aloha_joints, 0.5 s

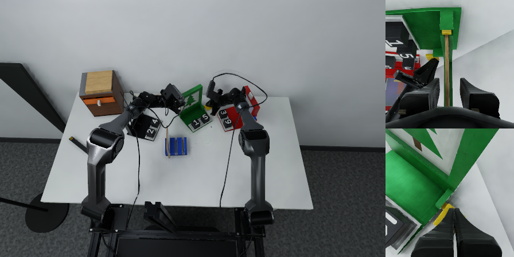R joints 7 143 -118 39 49 -91, 562 -121 38, 31 53 -79, 94 -27 19, 0. L joints -18 123 -95 -62 33 81, 515 19 129, 47 -63 -61, 81 59 1, 29. Camera -98 -50 1001, 47 1 -88, 3 -100 1
[-0.319, 2.145, -1.653, -1.083, 0.569, 1.414, 0.29, 0.124, 2.504, -2.068, 0.674, 0.863, -1.592, 0.00]

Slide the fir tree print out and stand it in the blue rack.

[-0.318, 2.141, -1.647, -1.085, 0.569, 1.414, 0.00, 0.128, 2.518, -2.062, 0.659, 0.857, -1.582, 0.00]
